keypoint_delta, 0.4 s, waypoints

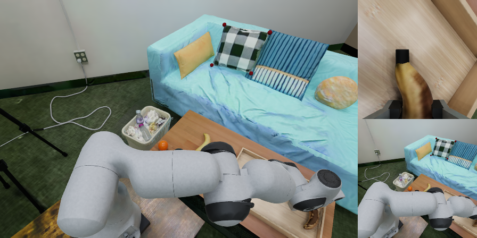R 603 867 319, 29 96 4, 95 -29 14, 28. Camera 901, 1 72 70, 100 -2 0

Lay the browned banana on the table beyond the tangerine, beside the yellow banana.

R424428563501499499492503495
